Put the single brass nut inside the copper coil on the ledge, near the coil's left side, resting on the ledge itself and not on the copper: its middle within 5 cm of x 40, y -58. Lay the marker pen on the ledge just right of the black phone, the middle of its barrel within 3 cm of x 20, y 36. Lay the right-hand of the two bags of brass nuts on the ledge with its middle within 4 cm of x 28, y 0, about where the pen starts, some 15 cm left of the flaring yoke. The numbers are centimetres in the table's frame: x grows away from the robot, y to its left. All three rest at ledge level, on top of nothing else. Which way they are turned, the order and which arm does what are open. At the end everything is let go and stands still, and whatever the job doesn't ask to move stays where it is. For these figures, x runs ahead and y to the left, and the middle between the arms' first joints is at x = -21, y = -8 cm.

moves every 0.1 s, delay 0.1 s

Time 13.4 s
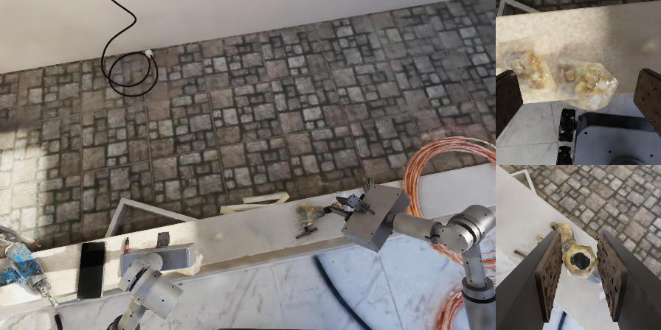C570 R561707300452578540564499577024e633694201 L446718269497597524599500512078e413701190

R564494517500504499490 L502512499
R566494518499505500490 L500507500
R567494518500505500490 L500502500
R566494517500504500490 Le493499503
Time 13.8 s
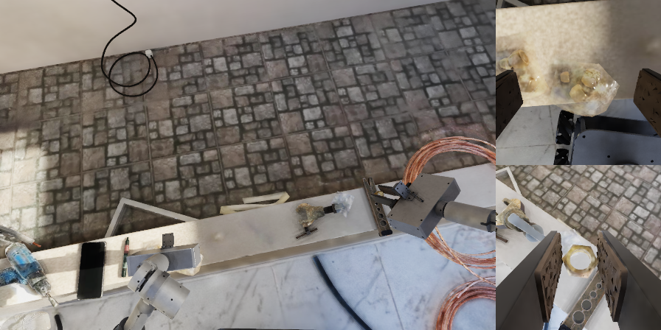C570 R588704307455578543568499573024e644690200 L447721269497597524599499513078e413701188

R566494517500504500490 Le493499504
R567496517500505500490
R567500517500505500490
R564512514500504500490
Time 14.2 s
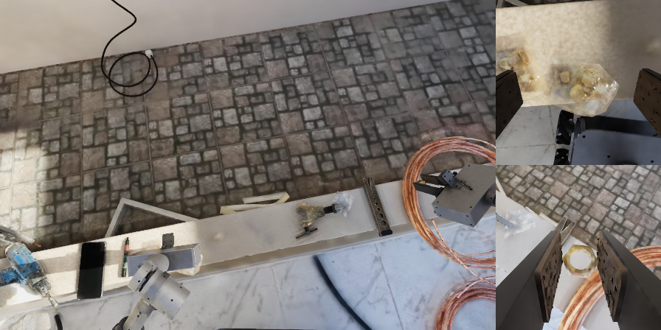C570 R616703314458579545573499569024e654686199 L447721269497597524599500513078e412701188

R561523511500503500490
R547540505
R536553501
R523556498
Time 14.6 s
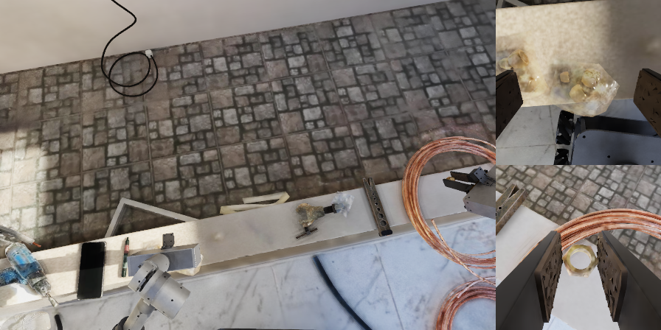C570 R638718317460578547574498567024e658685196 L447721269497597524599500513078e412701188

R514552498
R505541499
R501532499
R499521500
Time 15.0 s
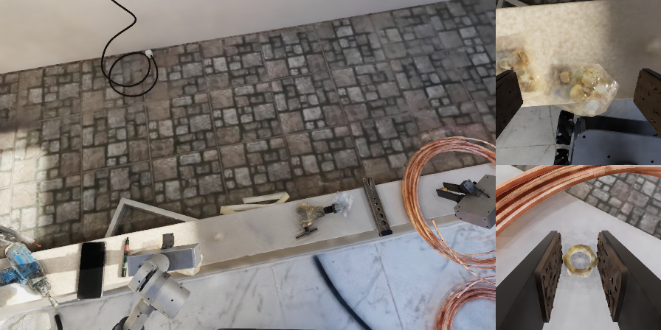C570 R642736316460579547575499566024e656687192 L447721269497597524599500513078e412701188

R499514500
R499506500
hold
hold
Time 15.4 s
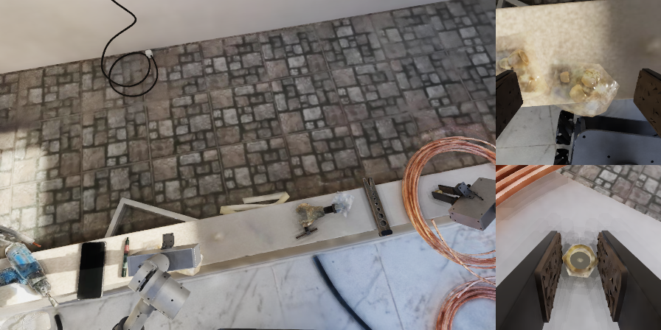C570 R642740316460579547575499566024e655688192 L447721269497597524599500513078e412701188

hold
R500500500500501500526 L500503499
R500500500500501500526 L500506498498500500500
R500500500500500500516 L500514497496500500500
L500520496494500499500
R500493500 L499525495493500499494
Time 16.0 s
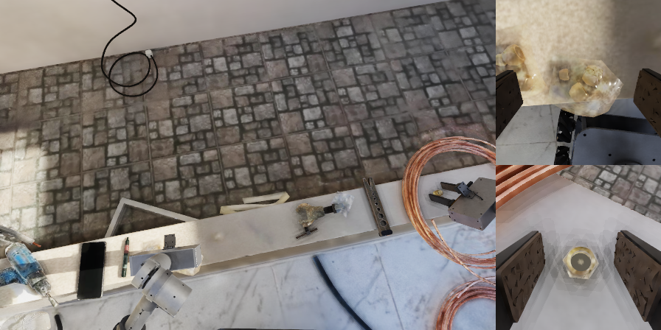C570 R642740316460578547575499566049e655688192 L447726268497598519599500513078e411701187

R500487499 L499528495493500499494
R502473498 L499526497496500499500
R505461496 L500524499
R508456494 L500519499
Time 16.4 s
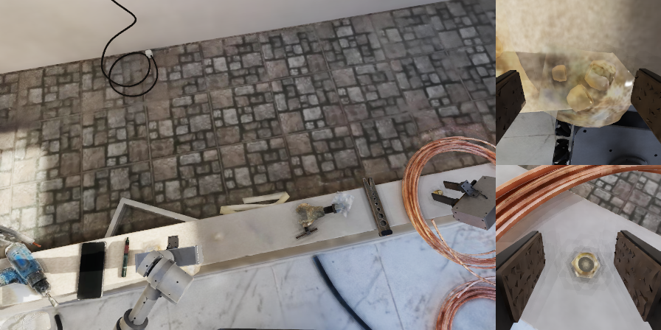C570 R641730316459579547575499566049e658686192 L446737267499599513599499514074e411702185

R510457491 L499513499
R508469493 L500509499e494500500
R505481496 L500507499e494500501
R503492498 L499504500499500501460
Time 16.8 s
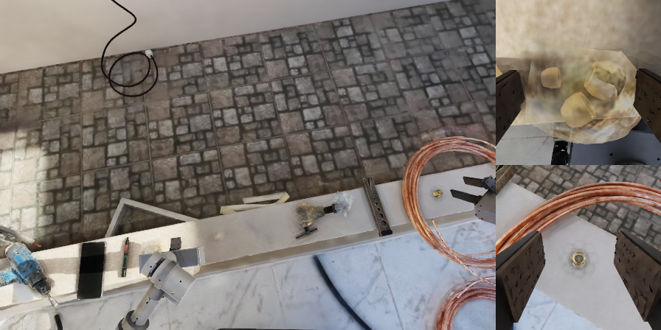C570 R645716313460578547575499566049e662684192 L447742266499599513599499513065e409702183

R501498500 L500501500499500500460
L500500500500500500460
L500500500500500500460
L500500500500500500460
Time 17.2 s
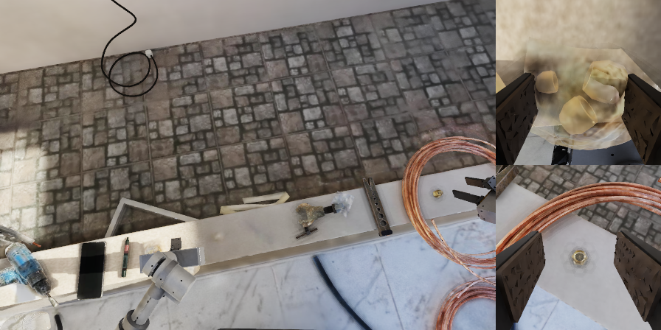C570 R645716313460579547575499566049e662683192 L447742266499599512599500513050e409702183

L500500500500500500460
L500496500
L500492500
L500485500
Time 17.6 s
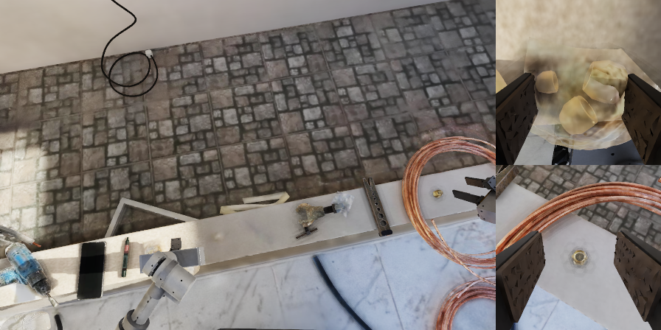C570 R645716313460579547575499566049e662683192 L447741266498599512599500513050e409702184

L500479500
L500483501
L500489501
L500495500
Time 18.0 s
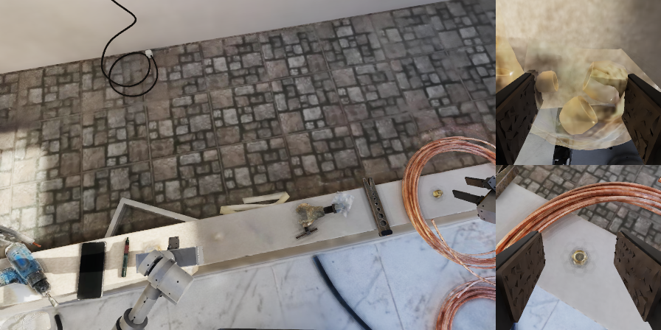C570 R645716313460579547575499566049e662683192 L447734266498599512599500513050e410701186

L501498500
hold
hold
L506499503
L512499506
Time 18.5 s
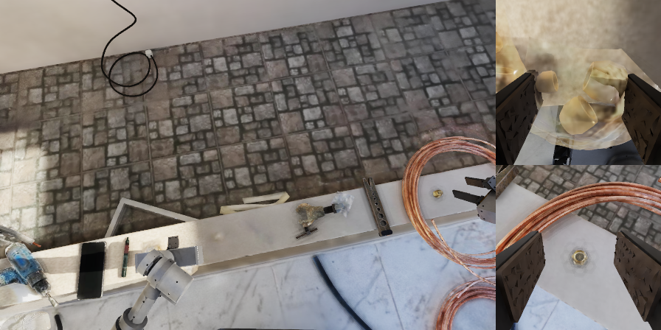C570 R645716313460579547575499566049e662683192 L447733266498599512599500513050e412701188

L527497512
L540495517
L552493522
L561492525
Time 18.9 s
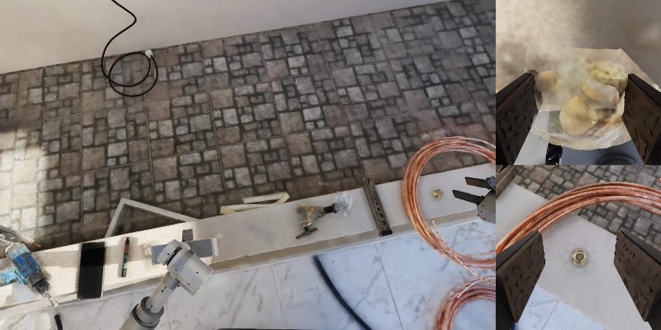C570 R645716313460579547575499566049e662683192 L462733273498599511599501514050e420698197

L564492526
L563492527e529476540
L554502523e520478533
L543512520
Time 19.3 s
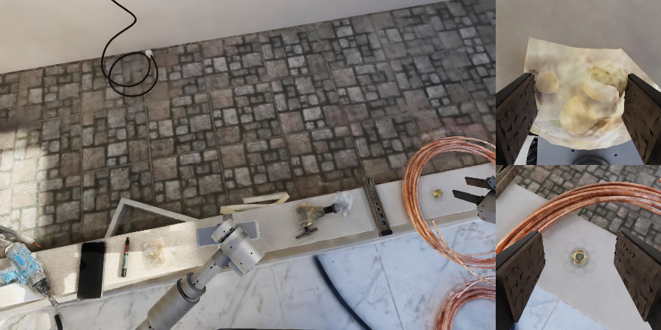C570 R645716313460579547575499566049e662683192 L488731283499599512599499513050e432691209

L523521510
L506526501
L500520499e490502501
L500514500e489500504
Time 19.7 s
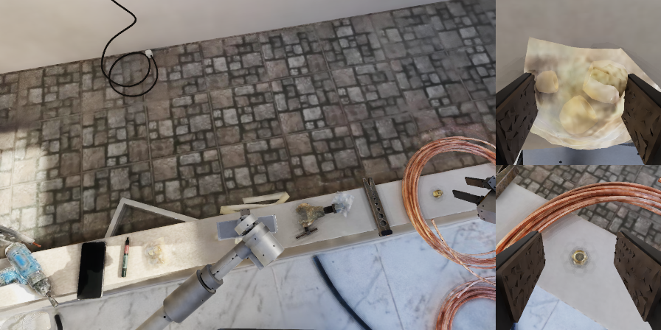C570 R645716313460579547575499566049e662683192 L494741284498599511599500514050e435688213

L497507501
L499501500
hold
hold
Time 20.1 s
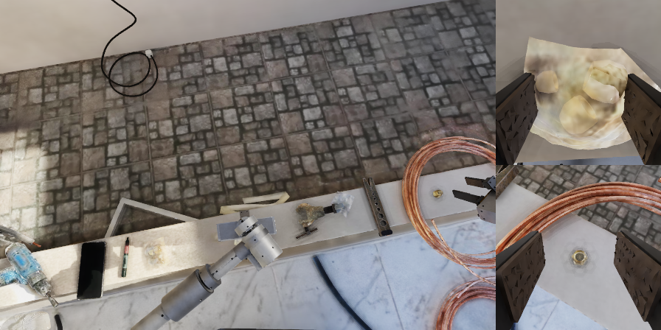C570 R645716313460579547575499566049e662683192 L493742285499599512599500513050e433688213

L500500500500500500526
L500500500500500500526
L500499500500500500518
hold
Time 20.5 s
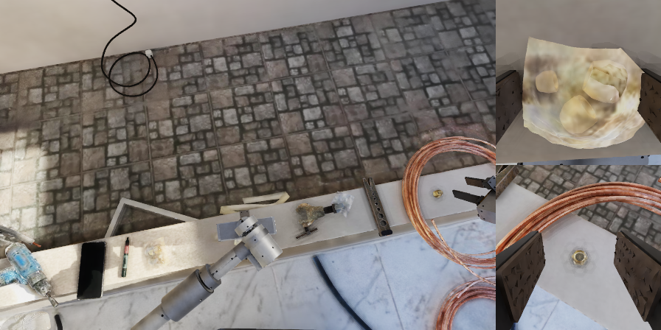C570 R645716313460579547575499566049e662683192 L493742285499599512599500513075e432688214

L500493500e493497508
L500487500e492495510
L498472498
L498459495
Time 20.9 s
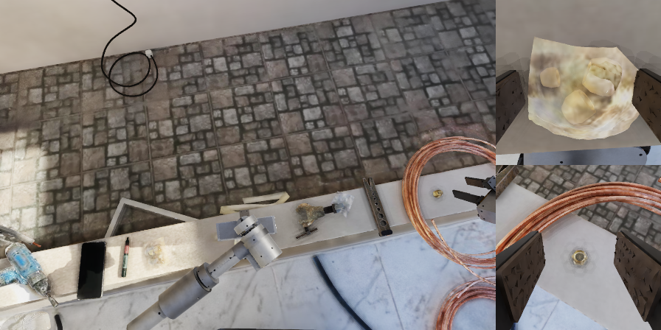C570 R645716313460579547575499566049e662683192 L493736284498599512599500513075e431687216

L496457492
L494457489
L496470491
L498481495
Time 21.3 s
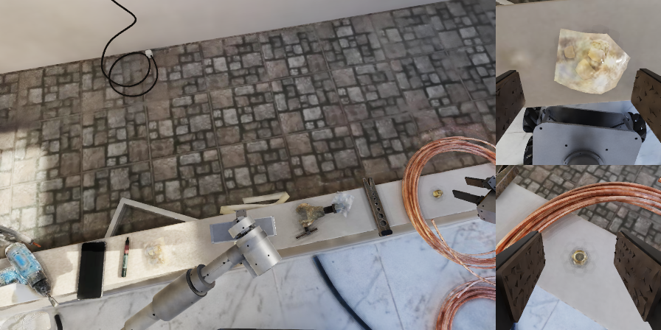C570 R645716313460579547575499566049e662683192 L491719280498599512599500513075e431685219

L499492498e496497505
L500498500e495498504
hold
hold
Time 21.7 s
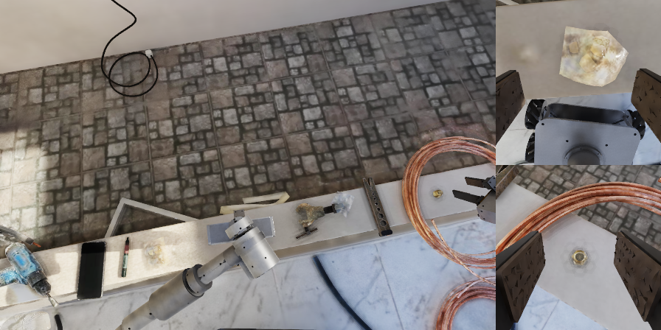C570 R645716313460579547575499566049e662683192 L491718280498599511599500513075e431684220

hold
hold
hold
hold
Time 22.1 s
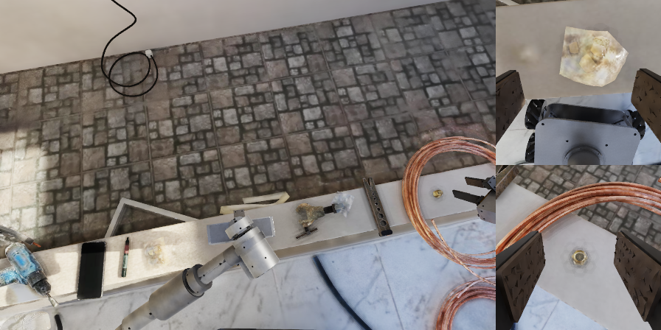C570 R645716313460579547575499566049e662683192 L491718280498599511599500513075e431684220

hold
hold
hold
hold
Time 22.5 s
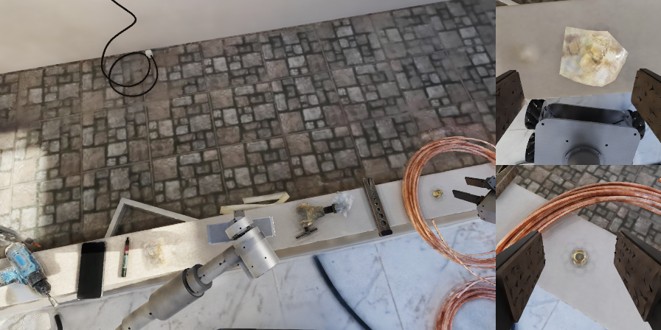C570 R645716313460579547575499566049e662683192 L491718280498599511599500513075e431684220

hold
hold
hold
hold
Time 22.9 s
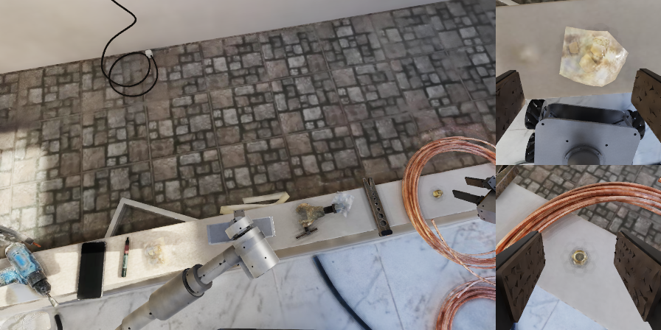C570 R645716313460579547575499566049e662683192 L491718280498599511599500513075e431684220

done
